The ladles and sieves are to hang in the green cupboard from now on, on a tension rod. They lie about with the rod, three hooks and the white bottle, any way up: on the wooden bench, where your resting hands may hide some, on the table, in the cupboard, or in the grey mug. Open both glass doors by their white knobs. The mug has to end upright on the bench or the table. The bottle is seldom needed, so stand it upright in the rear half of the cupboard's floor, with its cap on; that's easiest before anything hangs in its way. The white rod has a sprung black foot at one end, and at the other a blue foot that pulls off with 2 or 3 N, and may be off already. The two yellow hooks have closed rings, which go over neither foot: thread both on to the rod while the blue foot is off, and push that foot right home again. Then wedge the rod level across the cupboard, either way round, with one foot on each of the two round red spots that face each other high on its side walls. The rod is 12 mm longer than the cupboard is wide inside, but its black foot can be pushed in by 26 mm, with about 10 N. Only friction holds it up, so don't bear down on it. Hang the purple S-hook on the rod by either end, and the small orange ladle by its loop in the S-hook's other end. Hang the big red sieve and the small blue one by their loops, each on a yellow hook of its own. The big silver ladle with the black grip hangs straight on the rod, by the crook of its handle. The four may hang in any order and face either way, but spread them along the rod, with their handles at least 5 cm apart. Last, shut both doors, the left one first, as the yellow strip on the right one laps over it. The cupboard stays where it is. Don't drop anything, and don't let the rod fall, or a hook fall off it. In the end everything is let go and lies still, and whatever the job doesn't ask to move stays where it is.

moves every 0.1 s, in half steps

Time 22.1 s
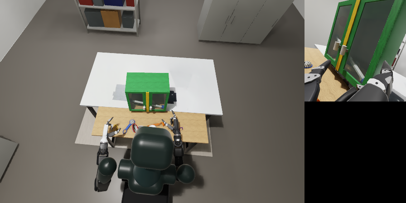C561 R539781375427482566568469566095e561810271 L442778357583473549445466576088e423805255

R472502502492496505470
R448504505485494511470
R429500512483490516460
R426498521481488516470
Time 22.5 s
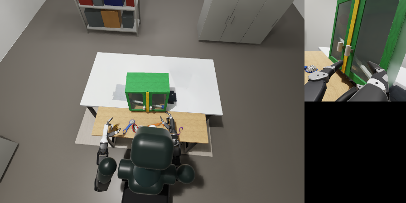C561 R530783377426485565567481572041e556811272 L442778357583473549445466576088e423805255

R432496524483490516490
R453490516493494511500
R463492517495494509500e490496523
R468500521493494509500e498496526
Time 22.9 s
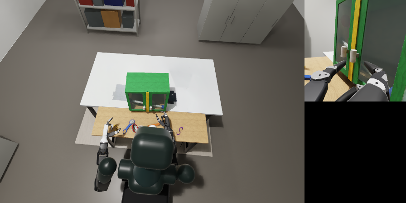C561 R520782381424484563564491576035e551810277 L442778357583473549445466576088e423805255

R472502521493494509500
R480500520493496507500
R481500516495498507500
R483496512497498506500
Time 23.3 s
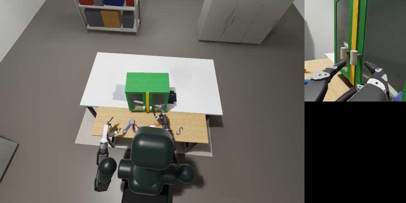C561 R516783384423484561563496578035e550809280 L442778357583473549445466576088e423805255

R485500509497498506500e505498514
R487500509497498506500e511498515
R489504511
R493504511496498502500
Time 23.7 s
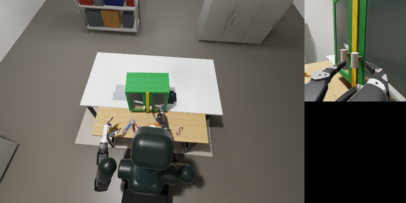C561 R514782386422483561562499579035e550809283 L442778357583473549445466576088e423805255

R495502507
hold
hold
hold
hold
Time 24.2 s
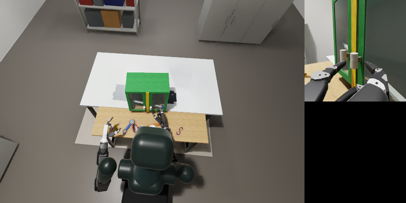C561 R513782387422483560561500579035e550809284 L442778357583473549445466576088e423805255

hold
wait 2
R493504507
R483504516
R476500520500500500494
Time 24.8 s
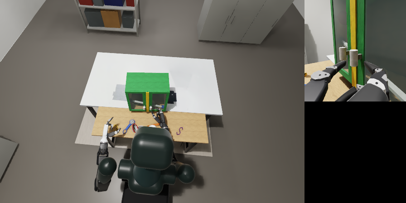C561 R511784388422484560561503579034e549808285 L442778357583473549445466576088e423805255

R474490522502500500494
R476486518e502492528
R479486516e510494525
R489490509504500498493
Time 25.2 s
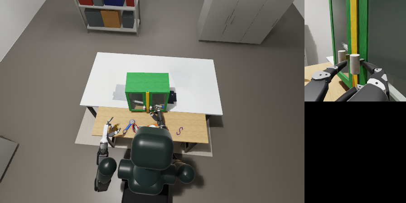C561 R506783391422483560561503579029e548807289 L442778357583473549445466576088e423805255

R501496506504502498493
R502496502502500500487
R500496500502500500488
R502496500502500500490
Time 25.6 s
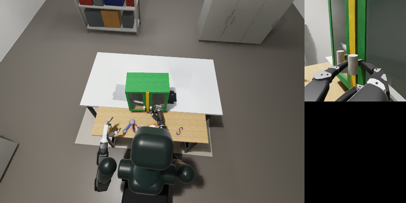C561 R507783392422483561561502579024e548807289 L442778357583473549445466576088e423805255

R500496500502500498493
R500496500502500498493
R503496492
R505498486
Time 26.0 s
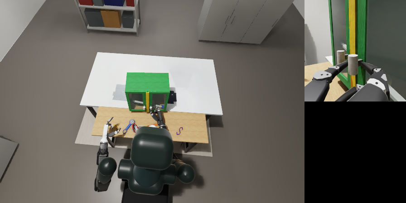C561 R507783391422484560561502579023e549807289 L442778357583473549445466576088e423805255

R511498469
R518498458500502500490
R531498443502504502492
R540500434502504500493e537514437
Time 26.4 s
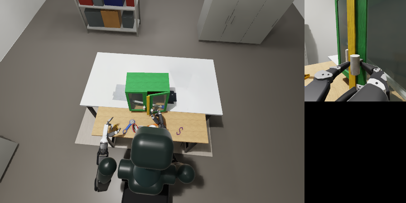C561 R509783383422483560561502579019e551809282 L442778357583473549445466576088e423805255

R532500453500504500495e534508455
R544502458500502500495
R556498451502498500494
R548500458
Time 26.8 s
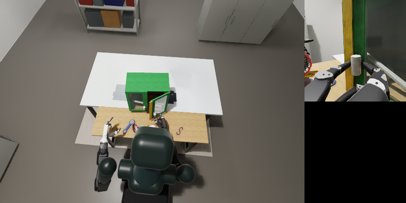C561 R515783375420483558559502581020e559810274 L442778357583473549445466576088e423805255

R559500463502492498490
R571498462500484500490
R566500470502490496490
R570500478503488494490
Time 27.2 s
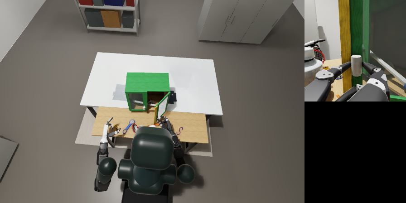C561 R524783368414483548548503588020e571809270 L442778357583473549445466576088e423805255

R581500481502480496490
R573500487501486492490
R576502497499486484490
R587500502496480482490
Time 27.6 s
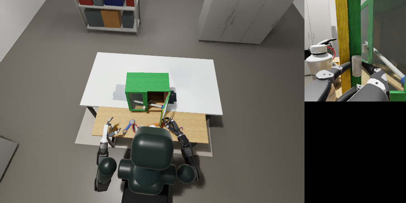C561 R534783364407486533533503594021e586804271 L442778357583473549445466576088e423805255

R573498506499488484490e594454518
R572498516500490476490e595444526
R578502519497486470490
R585502527495482464490
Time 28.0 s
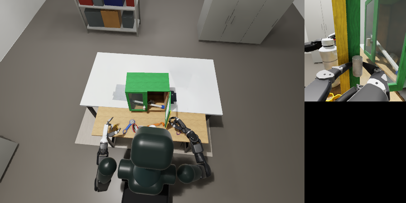C561 R545783364402499518518502598021e603794277 L442778357583473549445466576088e423805255

R585500535497484462490
R582498543499484462490
R579498549499486462490
R573498556499486462490
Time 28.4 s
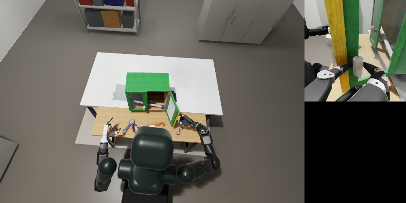C561 R556783368402518503503501600020e614782287 L442778357583473549445466576088e423805255

R570498562501486462490
R562494567505486465490
R559494571507488465490
R553496574507494467490
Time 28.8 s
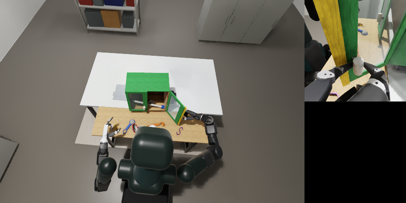C561 R565783375411542484482501598021e616769304 L442778357583473549445466576088e423805255

R547494574505498471490
R536496565504504482490e491446557
R523494550505504488490e494458541
R515494539503508494523
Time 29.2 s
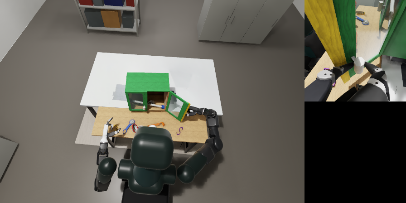C561 R571783382417553481478501598025e614760313 L442778357583473549445466576088e423805255

R511496531502510498522
R503500512500504500510
hold
hold
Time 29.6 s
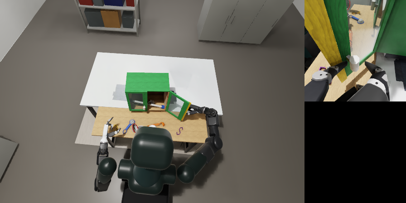C561 R572783385417553484482500598035e614759315 L442778357583473549445466576088e423805255

hold
R508496501
R518488504
R537474507
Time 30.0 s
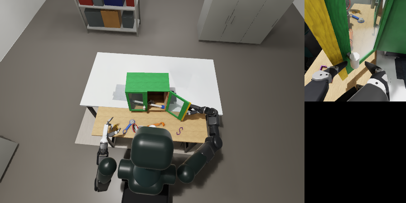C561 R574783385417553483482502598035e613758316 L442778357583473549445466576088e423805255

R549462512
R537468513
R515478511
R502490502e508488497
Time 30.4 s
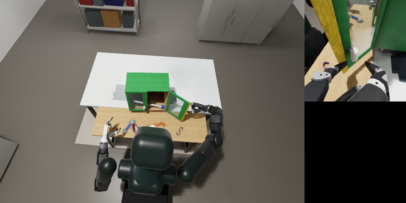C561 R579778387417553484482501598035e613754318 L442778357583473549445466576088e423805255

R500494500e508492495
R504498500
R504496502
R504500500
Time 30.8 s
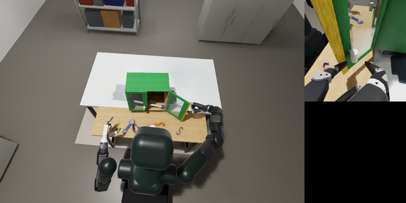C561 R579778387417553484482501598035e614754318 L442778357583473549445466576088e423805255

hold
hold
hold
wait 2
R505494484510500497506 L496506502497502508500
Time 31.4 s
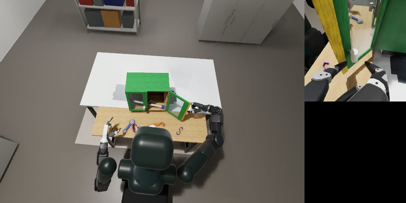C561 R579777387417554485482499598036e615754317 L442778357584474548445466576088e422805255

R509490467520500494506 L494510505493506517500
R521496448525502488507 L492516505490510525494
R533504439526506482506 L489518507489512531494
R535510437526508478507 L487520507489512535493
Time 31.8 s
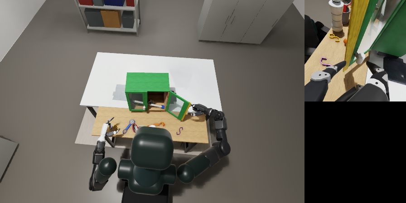C561 R581773380421562499482479596041e623754304 L441782357590492544456463582083e414801256

R533512439524510476506 L487520509489512537495
R527514443524508474508 L487518509489512537494
R523514448524508474507 L489516511489512537500
R516514450524506474507e521504420 L489518511489512537494
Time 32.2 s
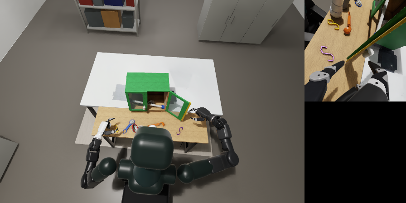C561 R585772372434573518482462591048e630753288 L438787359591518536473461588073e403796260

R512516451524506474506e515508424 L491516511491512537500
R500516454526504478508 L491518511491512535494
R498520454524500476506 L493516511491512535500
R492518455524498476507 L491518511491512537494
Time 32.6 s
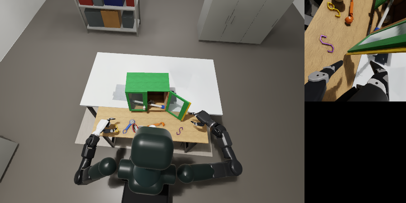C561 R585772365447577535475446580054e633753275 L436791361586542527489463592063e394790265

R488516457526498478507 L493516511491514537495
R482516455526494480508 L493518511491512537494
R478518456526492480506 L491518513493512537500
R474516456526490482508e502496454 L493518511493512535493
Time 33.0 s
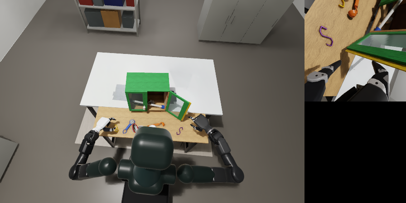C561 R581772359458575551462434564061e633755266 L435796362574565517506468595054e387783272

R468514455527486484507e502492458 L491520511493512535495
R470516456526486482508 L491522511491512537495
R466516457527486484506 L491522511491510537500
R462514459527484488508e497500468 L491520511493510535500
